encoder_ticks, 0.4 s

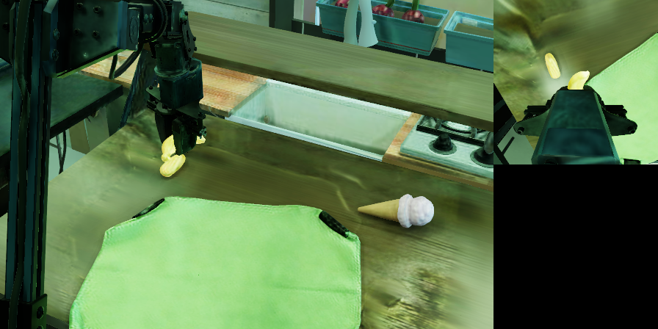R joints 18 28 -7 0 66 33, 380 125 78, 6 0 -100, -27 -96 -2, 18. Camera -200 -296 515, 73 41 -55, 49 -87 0
2257,2367,1968,2048,2800,2425,18

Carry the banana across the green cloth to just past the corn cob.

2328,2457,1834,2052,2850,2483,0
